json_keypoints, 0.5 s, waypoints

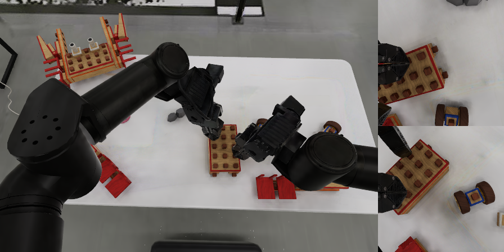R 401 -58 97, 9 10 -99, -68 -72 -14, 0. L 462 12 74, -10 -26 -96, -30 -91 28, 0. Camera 213 86 740, 39 1 -92, 2 -100 0
{"right": {"points": [389.7, -70.0, 215.4, 407.6, -50.5, 97.9, 394.1, -64.9, 95.1]}, "left": {"points": [474.0, 43.4, 189.0, 459.5, 3.1, 76.5, 465.5, 21.3, 70.9]}}

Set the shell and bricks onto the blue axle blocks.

{"right": {"points": [390.0, -69.4, 228.1, 408.5, -49.5, 110.8, 395.0, -64.0, 107.9]}, "left": {"points": [475.9, 42.5, 207.8, 461.8, 1.6, 95.5, 467.9, 19.8, 89.9]}}
